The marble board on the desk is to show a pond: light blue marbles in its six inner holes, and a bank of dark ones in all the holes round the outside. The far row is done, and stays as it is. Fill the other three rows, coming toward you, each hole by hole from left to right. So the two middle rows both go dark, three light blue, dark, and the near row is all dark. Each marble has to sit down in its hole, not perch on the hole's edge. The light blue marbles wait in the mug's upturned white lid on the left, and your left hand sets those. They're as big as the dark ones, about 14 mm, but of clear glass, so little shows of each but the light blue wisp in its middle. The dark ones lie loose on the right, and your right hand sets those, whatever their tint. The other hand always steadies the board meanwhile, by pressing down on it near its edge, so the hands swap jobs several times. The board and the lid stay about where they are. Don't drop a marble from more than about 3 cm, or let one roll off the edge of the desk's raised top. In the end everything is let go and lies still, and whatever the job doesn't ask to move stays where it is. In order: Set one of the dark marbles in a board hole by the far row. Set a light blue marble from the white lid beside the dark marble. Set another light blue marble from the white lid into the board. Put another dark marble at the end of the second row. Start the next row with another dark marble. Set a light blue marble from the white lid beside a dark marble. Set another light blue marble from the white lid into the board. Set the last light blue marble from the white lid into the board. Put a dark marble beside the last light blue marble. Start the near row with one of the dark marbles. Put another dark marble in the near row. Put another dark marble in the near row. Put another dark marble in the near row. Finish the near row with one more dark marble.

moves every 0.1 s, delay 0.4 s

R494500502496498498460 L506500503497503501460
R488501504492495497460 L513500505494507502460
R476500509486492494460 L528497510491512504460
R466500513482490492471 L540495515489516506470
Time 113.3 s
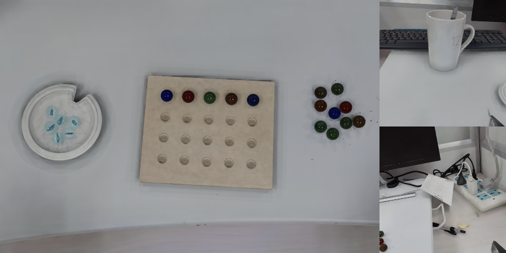C573 R577636275499503600598518500088 L424641270493513599599490509088

R461500515480489490484 L545495518488516507483
R461501515480490490494 L545494519488515507494
R460502514480489490500 L547494519488516506500
R460503514480489491500 L547496519487516506500
R460503513479489491500 L546498517486517506500
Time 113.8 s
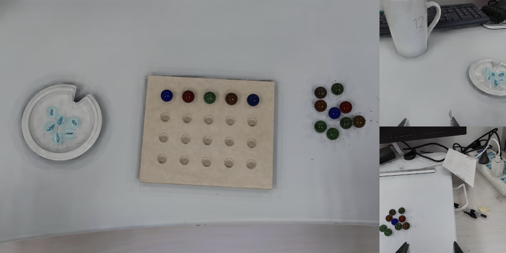C573 R565637279486525596599511511030 L436643274510531595600495492030

R458503512479488491500 L546500515486518506500
R459504511479488491500 L535500510489515505500
R461505510478488491500 L523501505491511504500
R472504505482490492500 L511500501495506502500
R483504501486492494500 L505500499498503501500
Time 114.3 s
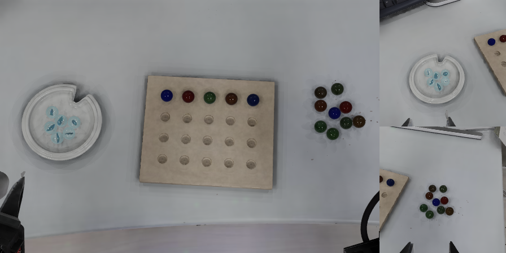C573 R542638287475562575595501531026 L460642284530556577593500463027

R494502499492495496500 L502499499
R498501498497498498500 L502498500
R500500498 L502497500
L501498500
hold
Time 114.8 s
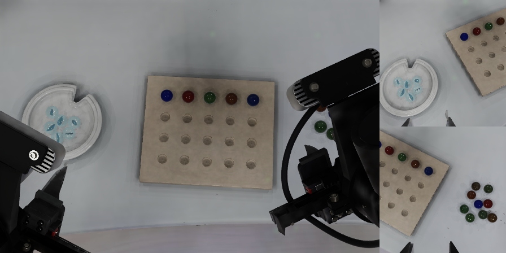C573 R529639291473580554590502543026 L466643286535563569589500455027

hold
hold
hold
hold
R503505503498496499495 L506504501501502499473
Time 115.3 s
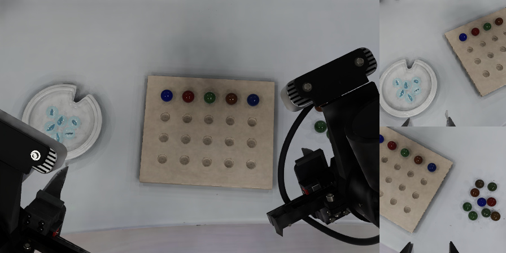C573 R529640290473581552590501544026 L466643286535563569589500455027

R505511506497492498495 L512508502502504498473
R509524512495486496500 L525518504504507497487
R512534517494481495500 L534524506506508496500
R513538519493479494500 L538526507507509495500
R511537519494478495500 L538524508508509495500
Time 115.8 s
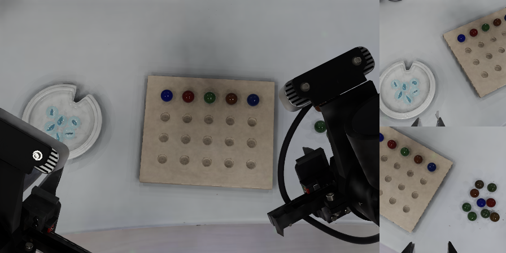C573 R530641291473582550588501547023 L467643286536563569588500453007

R507526515496481497500 L531525507508509495500
R504517509497484498500 L524526506508509494500
R501506504498491499500 L513519504507506495500
R499503499499496500500 L506511503505504496500
R498501497 L502505502504502498500
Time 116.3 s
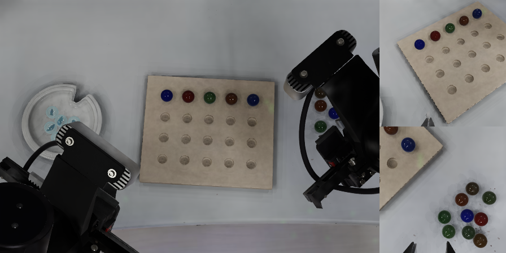C573 R537658300470590532572500569022 L484659288550556566580499440000

R498501498 L500506500
R498501498 L499506499
R498500498 L498505498
R499500498 L498505497
L498506497
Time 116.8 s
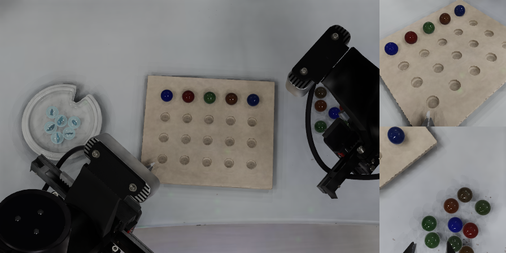C573 R538660302470591529567499574022 L488665290557549566576500435000

L498506497
L498505497
L498505498
L498505498
L498505498
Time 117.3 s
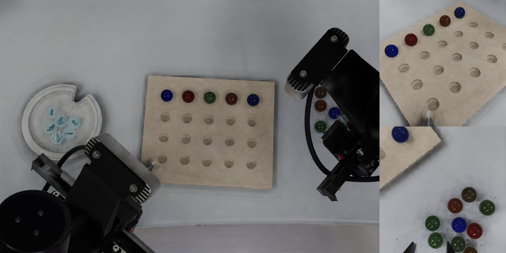C573 R537660301469591528567500575022 L488665290557547567576500435000

L498505498
L498505498
L499504498
L499504498
L498504498
L498504498
R497506502 L499504498
R495511504 L499504498
R495515504 L499504499
R495516504 L499504498
R496512503 L499504498
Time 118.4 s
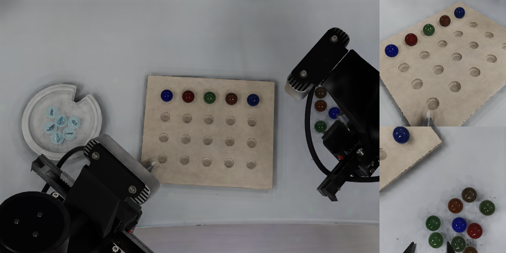C573 R537660301468590529566500575022 L488665290557547567576500435000

R497509503 L499504498
R499506502 L499504498
R500505501 L499504498
R501504501 L499504498
R501504500 L499504498
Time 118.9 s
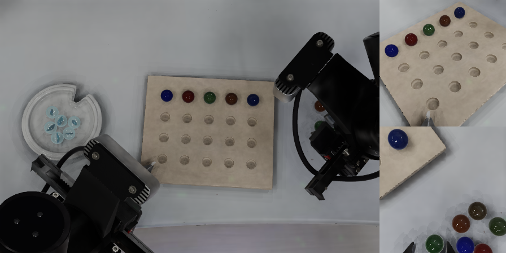C573 R535665303468590529565500576022 L488665290557547567576500435000

R501504500 L499504498
R501503500 L499504498
R501502500 L499504498
L499504498
L499504498
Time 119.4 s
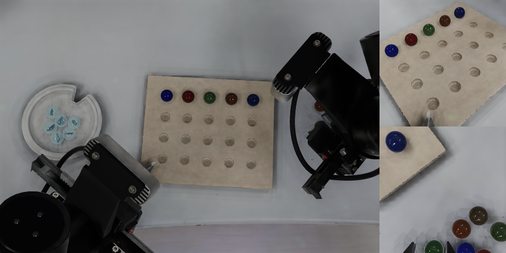C573 R535666303468590529566500575022 L488665290557547567576500435000

L499504498
L499504498
R500500500499500500487 L499504498
R500500500499500500487 L499503498
R500500500500500500493 L499503498
L499504498
L499504498
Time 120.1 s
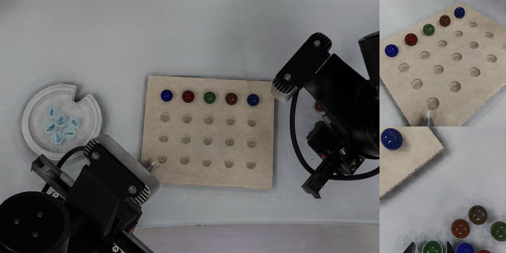C573 R535667303469591528566500575016 L488665290557547567576500435000

L499504498
R500490500500500500505 L499504498
R500481500 L499504498
R493479501501496502500 L499504498
R486482500502493503500 L499504498
R466490500502488506500 L499504498
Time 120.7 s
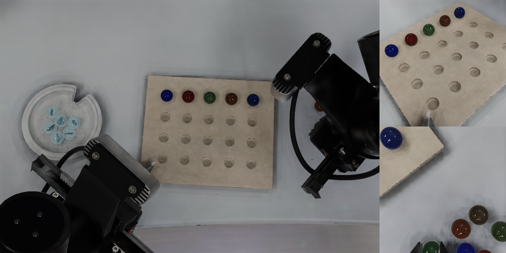C573 R535666303469591528566500575013 L488665290557547567576500435000

R450494502503485507500 L499504498
R440498504504483508500 L499504498
R440498505505483508500 L499504498
R440497506505483509500 L499504498
R439497505505483509500 L499504498
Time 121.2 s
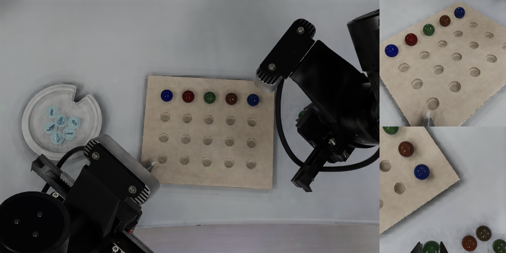C573 R524660304460588526557502582013 L488665290557547567576500435000

R450502504505484509500 L499504498
R462507502505484508500 L499504498
R480509502503488506500 L499504498
R492508502503492504500 L499503498
R497504502502496503500 L499504498
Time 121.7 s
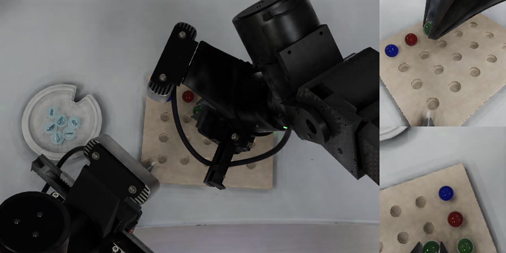C573 R498660305445581519536502593013 L488665290557547567576500435000

R498503501501498502500 L499504498
L499504498
L499504498
L499504498
L499504498
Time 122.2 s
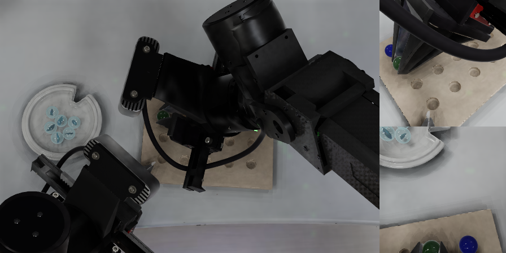C573 R491664306438577515523501597013 L488665290557547567576500435000

L499504498
L499504498
L499503498
L499504498
R500500500500500500514 L499504498
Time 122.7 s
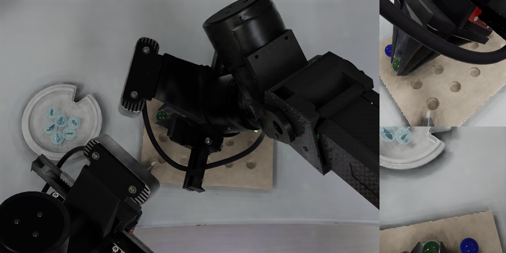C573 R490664306437576514523501597013 L488665290557547567576500435000

R500500500500500500508 L499504498
L499504498
L499504498
L499504498
L499504498
